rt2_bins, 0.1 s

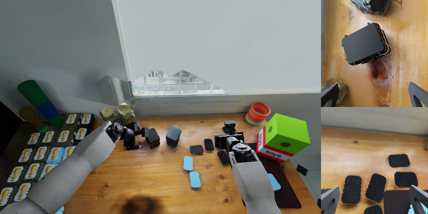R 588 -275 169, 79 -7 -61, 2 -99 14, 89. L 588 178 150, 32 -43 -85, -95 -7 -32, 89. Base. Camera 161 59 901, 65 0 -76, 0 -100 -1

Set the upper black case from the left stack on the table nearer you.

0 128 128 128 128 128 128 1 129 127 126 135 131 115 3 128 128 128
